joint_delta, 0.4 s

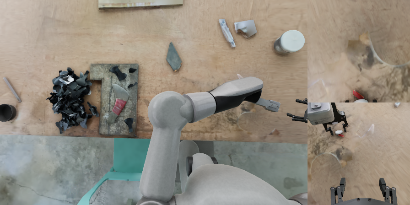R joints -50 57 51 -103 27 17 74, 299 -402 134, 39 58 -72, 82 -57 -3, 69. L joints -86 -11 113 -65 -48 44 -44, 344 -164 21, -7 -20 -98, -95 32 0, 48. Camera 301 192 855, 4 8 -100, -1 -100 -8

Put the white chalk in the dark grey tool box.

L519499490509528502493452
